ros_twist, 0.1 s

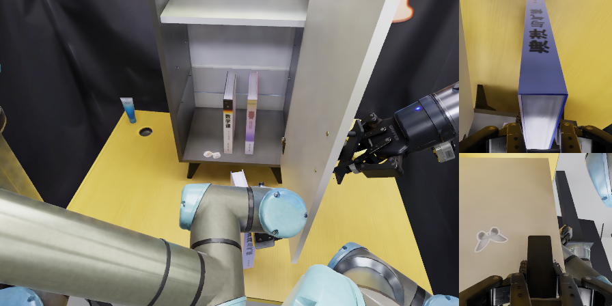R 250 -200 500, 2 74 -67, -100 3 0, 32. L 319 -33 276, 61 16 -78, -22 97 2, 35. Camera -116 -4 908, 69 1 -73, 2 -100 0

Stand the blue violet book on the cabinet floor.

right_twist: {linear: {x: 0.000, y: 0.000, z: 0.000}, angular: {x: 0.00, y: 0.00, z: 0.00}}
right_gripper: {position: 0.000}
left_twist: {linear: {x: 0.215, y: 0.072, z: 0.129}, angular: {x: 0.02, y: 0.09, z: -0.21}}
left_gripper: {position: 0.000}
